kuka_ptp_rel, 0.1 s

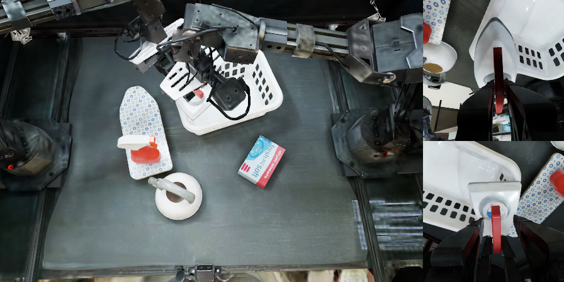R joints -8 23 -30 -2 93 -141, 72 11 216, 5 3 -100, -69 73 -1, 34. L joints 28 10 -2 -27 75 -103, 104 37 208, -33 -32 -89, 70 -72 0, 10. Camera -250 -13 773, 34 -2 -94, -4 -100 1

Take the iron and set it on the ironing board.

R: PTP_REL {A1 0.90, A2 -0.84, A3 -1.16, A4 -0.01, A5 2.13, A6 0.30}
R: GRIP(52.9)
L: PTP_REL {A1 0.40, A2 -0.89, A3 1.11, A4 -0.09, A5 0.33, A6 1.23}
L: GRIP(0.0)
